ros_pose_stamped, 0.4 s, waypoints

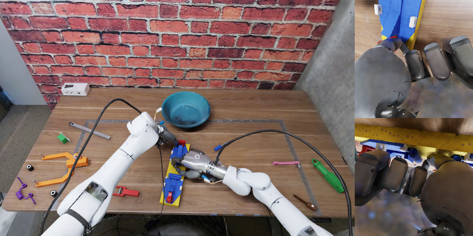R 500 29 31, 8 70 -71, -73 -44 -52, 0, tips -12 -152 238, -12 -157 239, -3 -137 150, 18 -140 143, 34 -151 127. L 622 21 45, -24 -66 -71, 58 49 -65, 0, tips -37 163 229, -39 167 230, -19 146 142, 0 150 131, 19 159 122. Camera 41 8 890, 66 1 -75, 2 -100 0
right_pose: {position: {x: 0.5002, y: 0.0289, z: 0.0310}, orientation: {x: -0.841, y: 0.385, z: 0.119, w: 0.362}}
right_gripper: {position: 0.0000}
right_thumb: {thumb_x: -0.0116, thumb_y: -0.1525, thumb_z: 0.2384}
right_index: {index_x: -0.0120, index_y: -0.1565, index_z: 0.2389}
right_middle: {middle_x: -0.0034, middle_y: -0.1371, middle_z: 0.1501}
right_ring: {ring_x: 0.0182, ring_y: -0.1403, ring_z: 0.1428}
right_little: {little_x: 0.0343, little_y: -0.1514, little_z: 0.1266}
left_pose: {position: {x: 0.6216, y: 0.0208, z: 0.0449}, orientation: {x: 0.334, y: 0.862, z: -0.381, w: 0.011}}
left_gripper: {position: 0.0000}
left_thumb: {thumb_x: -0.0369, thumb_y: 0.1626, thumb_z: 0.2288}
left_index: {index_x: -0.0386, index_y: 0.1666, index_z: 0.2300}
left_middle: {middle_x: -0.0191, middle_y: 0.1458, middle_z: 0.1419}
left_ring: {ring_x: 0.0000, ring_y: 0.1501, ring_z: 0.1313}
left_little: {little_x: 0.0189, little_y: 0.1588, little_z: 0.1221}

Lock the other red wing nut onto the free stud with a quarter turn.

right_pose: {position: {x: 0.4972, y: 0.0278, z: 0.0232}, orientation: {x: -0.843, y: 0.387, z: 0.119, w: 0.354}}
right_middle: {middle_x: -0.0034, middle_y: -0.1372, middle_z: 0.1500}
left_pose: {position: {x: 0.6370, y: 0.0184, z: 0.0444}, orientation: {x: 0.335, y: 0.860, z: -0.383, w: 0.010}}
left_index: {index_x: -0.0388, index_y: 0.1672, index_z: 0.2303}
